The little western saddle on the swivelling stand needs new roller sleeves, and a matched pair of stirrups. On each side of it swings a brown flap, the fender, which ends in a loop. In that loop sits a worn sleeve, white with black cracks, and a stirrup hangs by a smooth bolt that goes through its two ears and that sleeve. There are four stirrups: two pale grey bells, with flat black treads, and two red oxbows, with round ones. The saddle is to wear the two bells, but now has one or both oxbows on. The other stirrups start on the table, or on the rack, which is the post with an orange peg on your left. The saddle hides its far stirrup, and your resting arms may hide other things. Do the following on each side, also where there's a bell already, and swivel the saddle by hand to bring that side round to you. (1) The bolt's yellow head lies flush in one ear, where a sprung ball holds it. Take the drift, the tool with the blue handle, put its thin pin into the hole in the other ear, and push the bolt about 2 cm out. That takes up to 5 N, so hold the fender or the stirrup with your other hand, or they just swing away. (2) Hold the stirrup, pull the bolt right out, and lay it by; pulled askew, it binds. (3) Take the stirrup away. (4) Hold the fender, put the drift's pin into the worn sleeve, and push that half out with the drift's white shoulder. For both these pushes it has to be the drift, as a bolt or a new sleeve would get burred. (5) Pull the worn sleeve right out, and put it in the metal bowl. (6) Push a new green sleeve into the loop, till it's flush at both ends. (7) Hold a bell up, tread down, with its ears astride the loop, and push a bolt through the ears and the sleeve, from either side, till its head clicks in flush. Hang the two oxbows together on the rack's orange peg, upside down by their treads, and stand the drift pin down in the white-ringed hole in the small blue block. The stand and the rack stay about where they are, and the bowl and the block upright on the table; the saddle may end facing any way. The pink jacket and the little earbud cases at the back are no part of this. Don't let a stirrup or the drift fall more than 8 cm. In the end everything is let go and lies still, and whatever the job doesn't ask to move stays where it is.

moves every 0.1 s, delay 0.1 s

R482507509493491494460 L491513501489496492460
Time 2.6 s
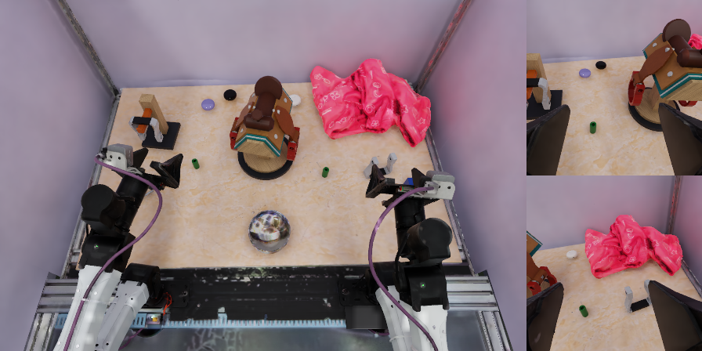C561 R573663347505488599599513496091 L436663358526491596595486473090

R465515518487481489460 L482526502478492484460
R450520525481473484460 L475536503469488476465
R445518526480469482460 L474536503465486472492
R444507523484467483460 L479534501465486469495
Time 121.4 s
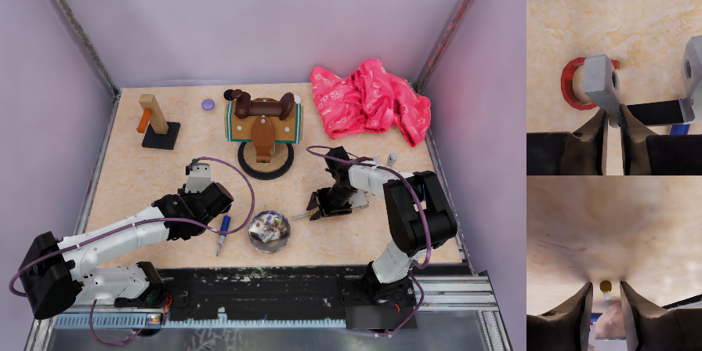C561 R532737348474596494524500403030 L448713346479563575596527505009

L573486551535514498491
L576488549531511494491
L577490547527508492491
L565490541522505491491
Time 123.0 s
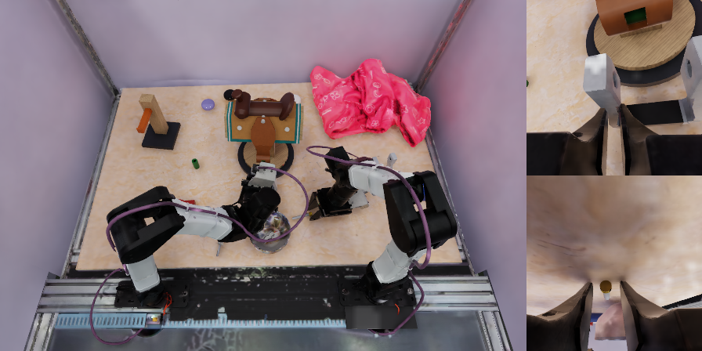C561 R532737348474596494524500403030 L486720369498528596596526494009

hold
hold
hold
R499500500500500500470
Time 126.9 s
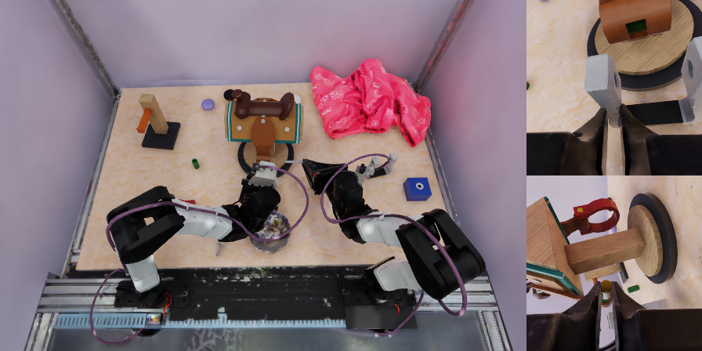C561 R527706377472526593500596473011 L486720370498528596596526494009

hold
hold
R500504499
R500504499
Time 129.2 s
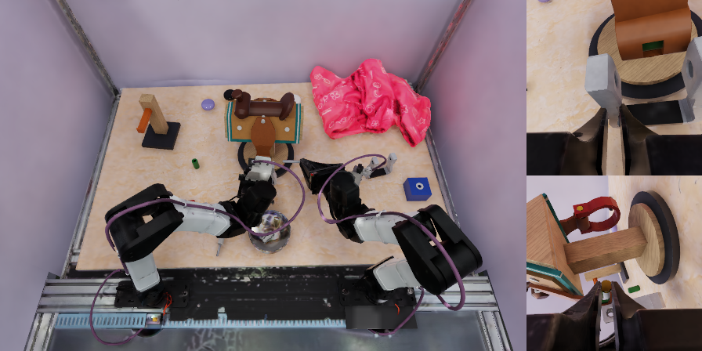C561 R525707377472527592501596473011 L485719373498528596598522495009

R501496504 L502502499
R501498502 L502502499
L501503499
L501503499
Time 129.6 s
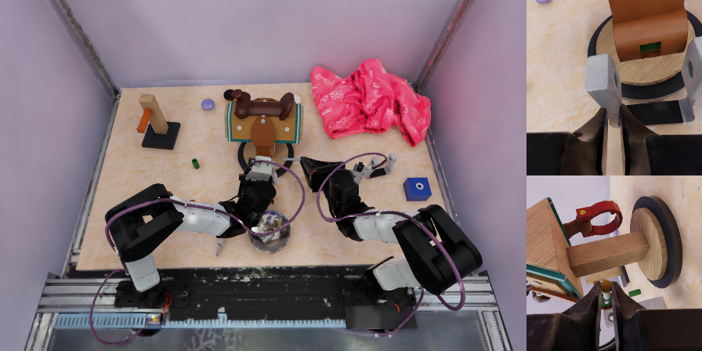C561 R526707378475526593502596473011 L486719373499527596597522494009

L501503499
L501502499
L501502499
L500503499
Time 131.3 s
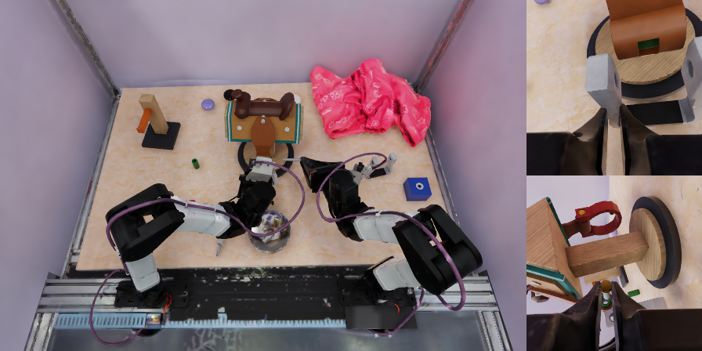C561 R526707378474526593502596473011 L486720373500528596597523494009

R496498501 L502496507
R496498502 L503493506
R496498503 L503493506
R496499503 L503492509
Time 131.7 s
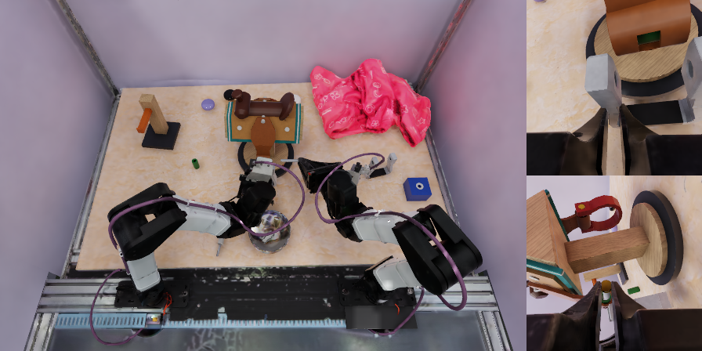C561 R524706378473526593503596474011 L485721373500529596597524493009

R497500503 L504491512
R499502503 L504490514
R500503504 L505490515
R501504503 L505490515
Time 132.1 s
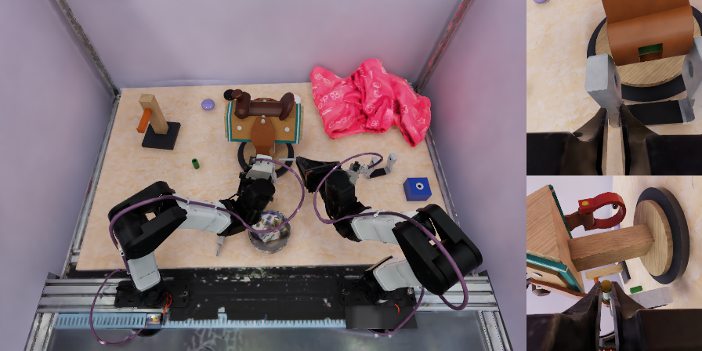C561 R523705378473525593503597475011 L485721376499529596597524493009

R501504503 L505491515
R500504503 L505491511
R500505502 L505492508
R500504501 L505492505
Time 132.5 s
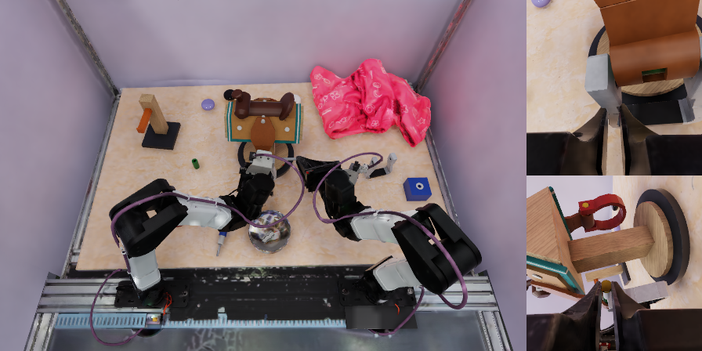C561 R523705378474525593502597475011 L485720378499529596597524493009

R501503500 L505492505
L505492505
L505492505
L504493504
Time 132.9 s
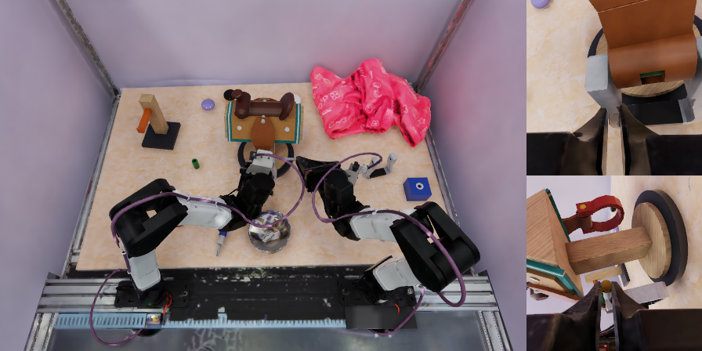C561 R523706378474526593502596474011 L486720378500528596597524493009

L502496503
hold
hold
hold
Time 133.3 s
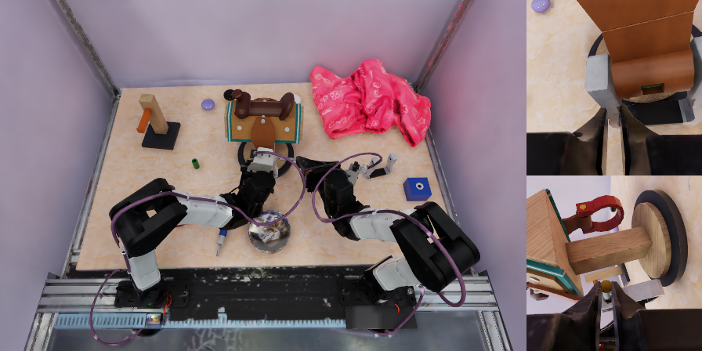C561 R523706378474526593502596474011 L486719379500528596597523494009

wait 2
R497501500
R494501500
R492501500
R490500500
R492497501
R495496502
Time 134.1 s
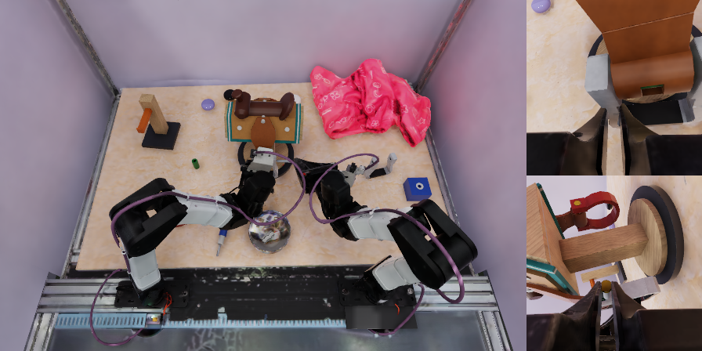C561 R521708378474527593503596472011 L486719379500528596597523494009

R494496502
R491496502
R487495502
R485494501
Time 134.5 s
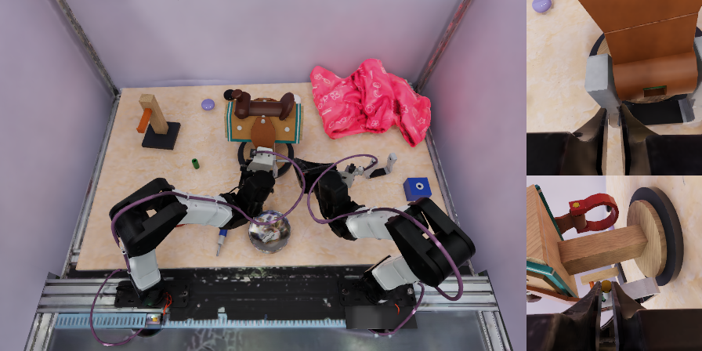C561 R520708378476528593503596472011 L486719380499528596597523494009

R483494500502498502490 L502500499
R481494499502497502490 L502500498
R479494499502496502490 L504500498
R476494499502496502490 L504500498
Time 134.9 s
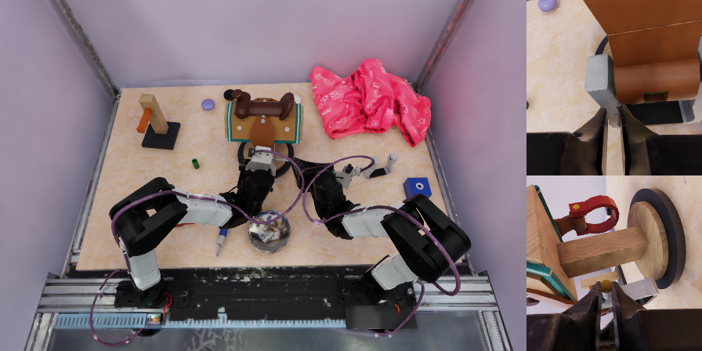C561 R519708379480528594503596472011 L484719380496527596597524497009

R473493499502495502490 L505500498
R471492498502494503490 L506500497499503499491
R468492497502492503490 L508500497499504499491
R465491495501491504490 L509501497499504498491
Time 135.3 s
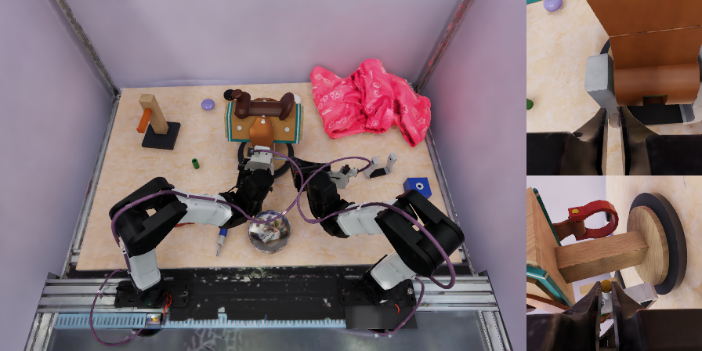C561 R518709380484528595503596472011 L483718381495526596597525499009

R466490494501489504490 L509501497499504498491
R467489493501488505490 L510501497498505497491
R467489492502487505490 L511501497498505497491
R467489492502487505490 L511501497498505497491
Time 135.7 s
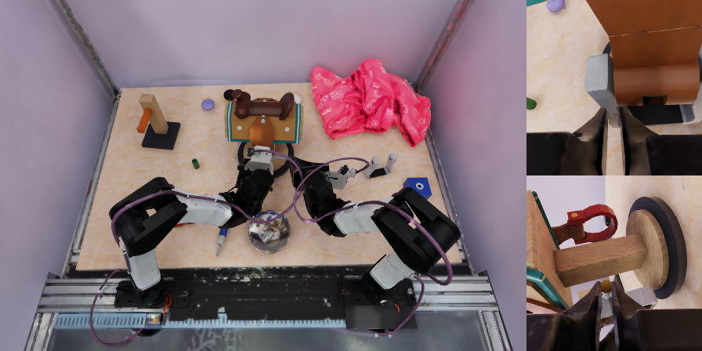C561 R517709381488528595504596472011 L483718381494526596597526499009

R467489492502487505490 L511501497498505497491
R467488492502486506490 L511501497498505497491
R468488491502486506490 L511501497498505497491
R468488491502486506490 L511501497498505497491
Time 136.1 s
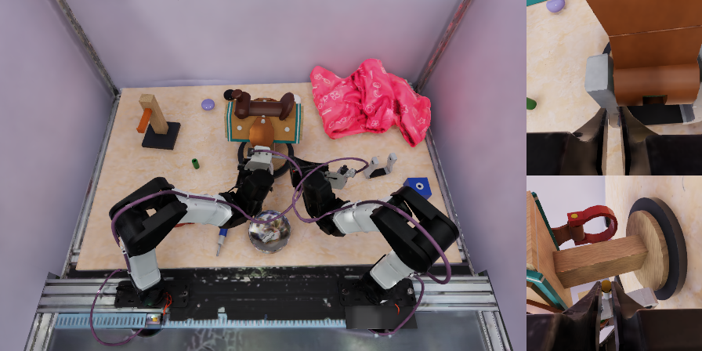C561 R517710381489528595504596472011 L483718381494526596597526499009

R475488491502486506490 L510501497498505497491
R482487491502486506490 L510501497498505497491
R488487490502486506490 L510501497498505497491
R494487490502485505490 L509501497499504497491
R500487488502486505490 L505500498
R510492489502489503490 L495497501501497500491
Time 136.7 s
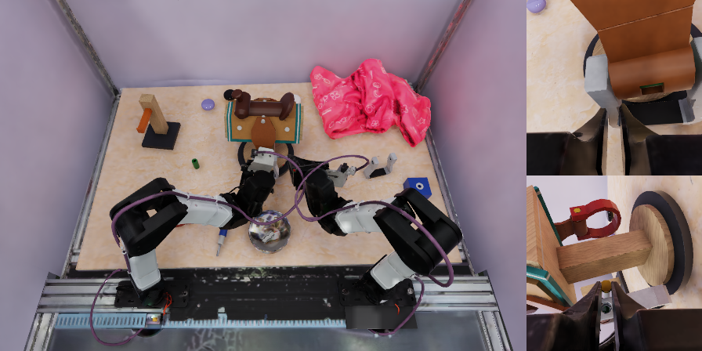C561 R517708381483528595502596472011 L487719379503529596597523490009

R504493489502491503490 L491496502502495501491
R500496490501493501490 L490496503502495501491
R502499491501494500490 L489497503502494501491
R507499492501495500490 L489497503502495501491
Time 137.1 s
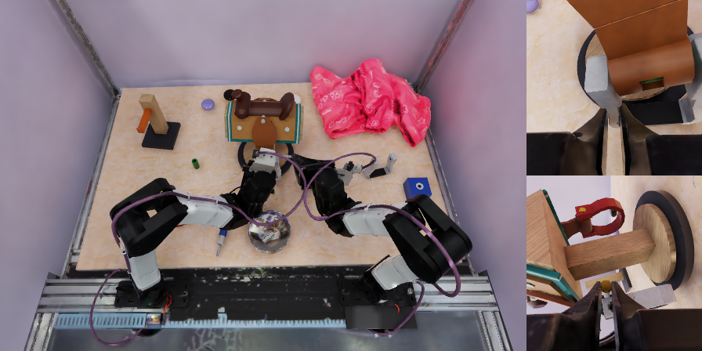C561 R520706380479527594501596473011 L489720379505529595597522489009

R511500491501494500490 L490497503502495501491
R514500491501495499490 L491497502501495501491
R514502491501495499490 L493498502501497501491
R514502491501496499490 L496499501
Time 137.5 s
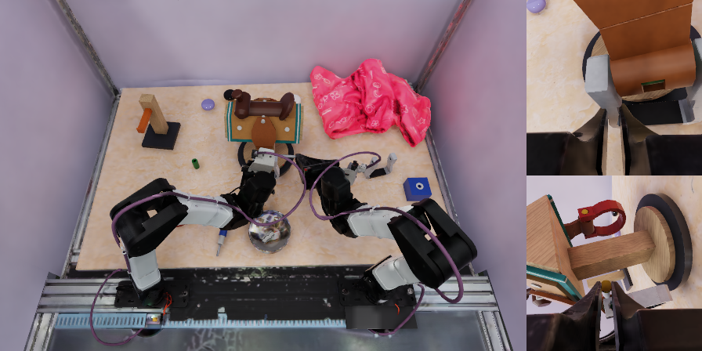C561 R523705380477526594500596473011 L487719379501528596597523492009

R510503492501497499490
R506502493501497498490
R503501494501497498490
R503501494501497499490
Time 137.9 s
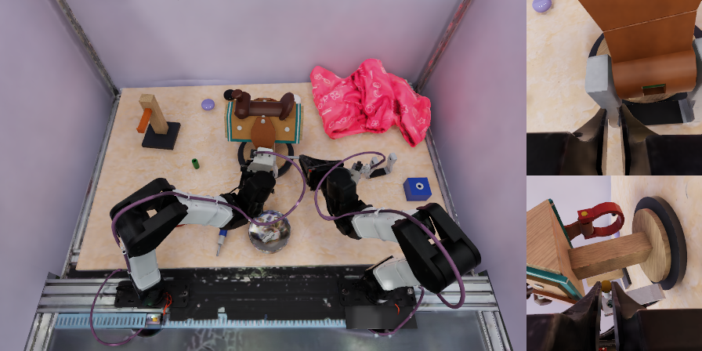C561 R525706379475526593501596473011 L486719379499528596597523494009

R504501495
R504502495
R503501496
R501499497
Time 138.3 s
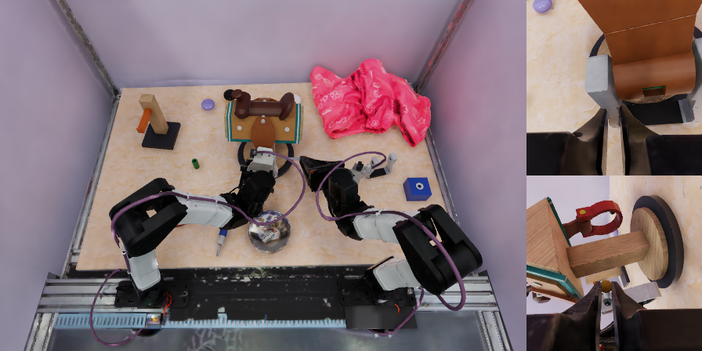C561 R526707378474527593502596473011 L486718379499527596597523494009

R501498499 L501502500
R501498500 L501502500
R501498500
hold
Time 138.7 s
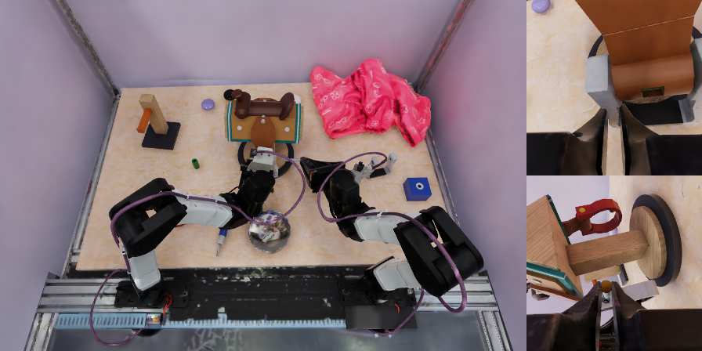C561 R526706378473526593502596474011 L486718380500528596597522493009

hold
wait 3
R497501501
R494501502500499501490
R494501502
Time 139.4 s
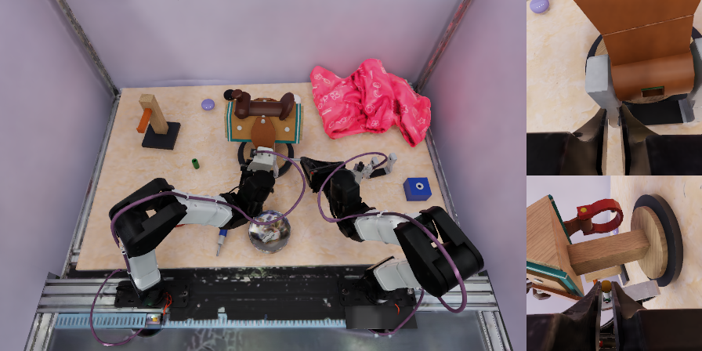C561 R526706378473526593502597474011 L487718380501528596597522493009

R495502502
R496503502
R496503502
R496502502
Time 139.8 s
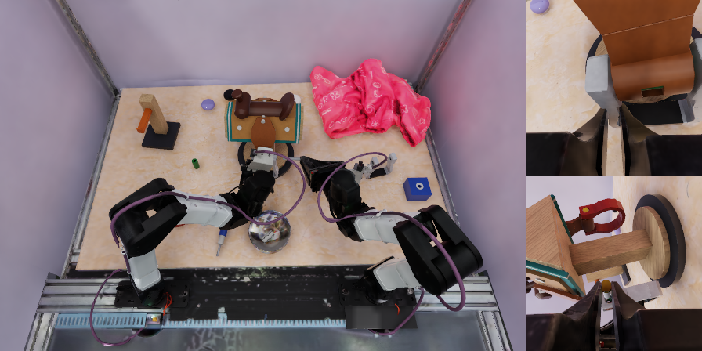C561 R526706378473525593502597474011 L487718380501528596597523493009

R497500501
R497497501
R497496501
R497496501
R498496502
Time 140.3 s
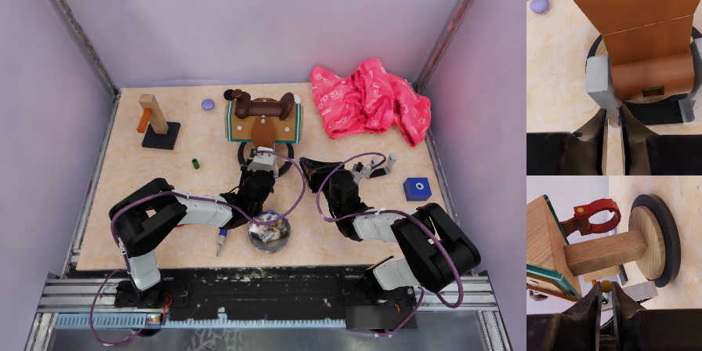C561 R525707378473526593502596473011 L487718380501528596597523493009

R499496502
R500497502
R500498502
hold
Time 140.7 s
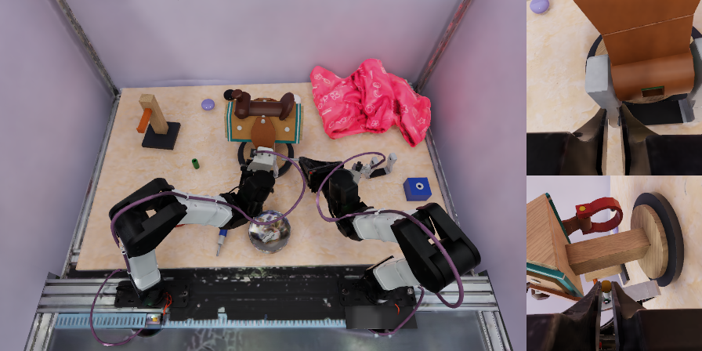C561 R525706378473526593502596474011 L487718380501528596597523493009

hold
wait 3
R498500500 L499500499
R496499499
R494498499
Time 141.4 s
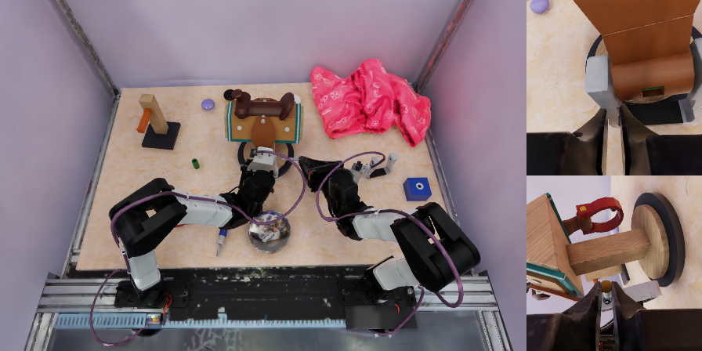C561 R524706379472525593502597474011 L487718380501528596597523493009

R493499499
R496500500
R500502500
R502503500
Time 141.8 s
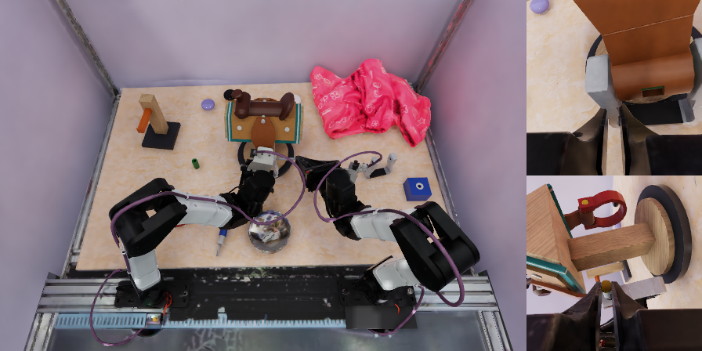C561 R522705378471525593501597475011 L486719379501528596597523493009

R502503500
R502503500
R501503500
R501503500
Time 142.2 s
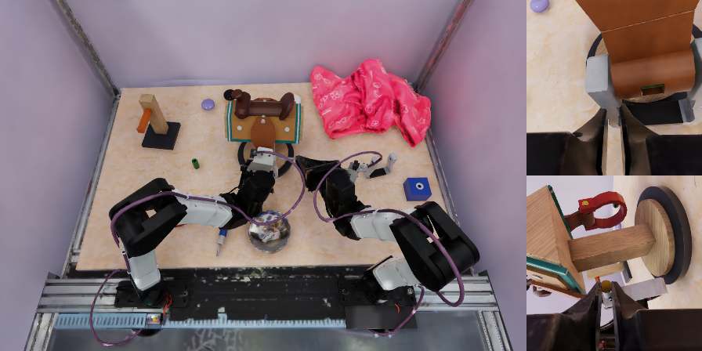C561 R522705379472525593501597475011 L486719379500528596597523493009

R500503499
R500502499
R500502499
R501502499
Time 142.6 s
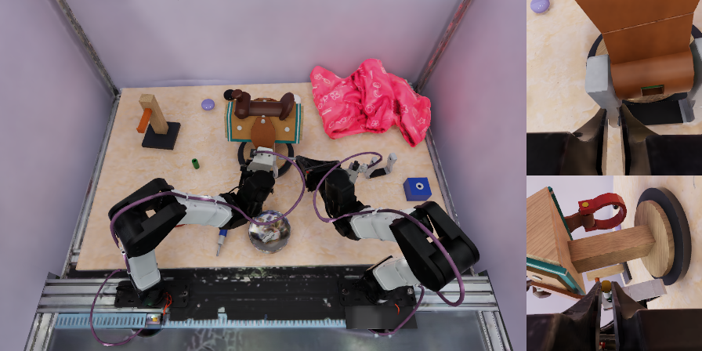C561 R522705379473525593501597475011 L486719379501528596597523493009

hold
hold
hold
hold
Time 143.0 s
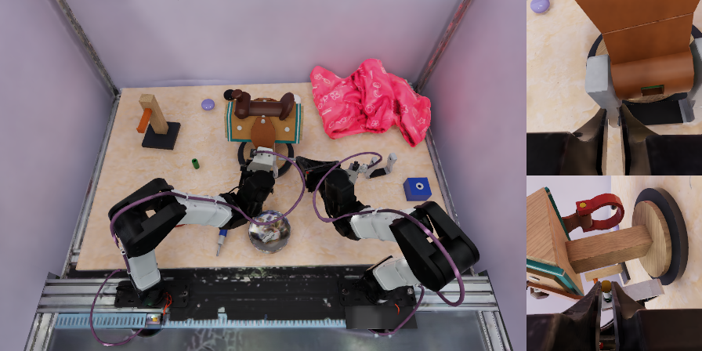C561 R522706378473526593502596474011 L486718379501528596597523493009

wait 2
R497499500
R495499500
R492499500
R490499500
R493499501
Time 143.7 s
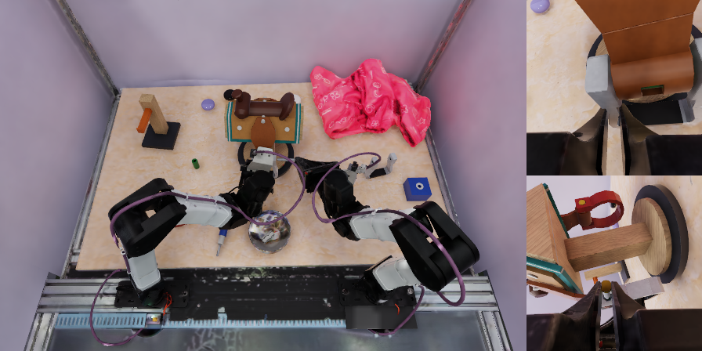C561 R521706378472525593502597474011 L486718379501528596597523493009

R496500502
R496501502
R492501502
R489501502
